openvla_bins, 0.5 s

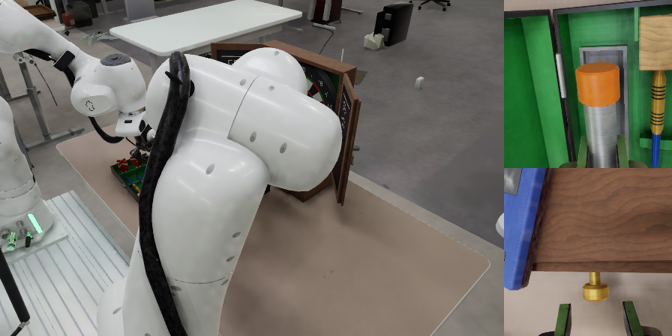R 21 7 1121, -2 40 92, 61 73 -30, 40. L -270 -12 1181, 17 73 67, -77 52 -38, 22. Camera 720, 0 -82 -58

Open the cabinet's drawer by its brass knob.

128 138 151 128 129 129 0 128 139 135 128 127 127 110
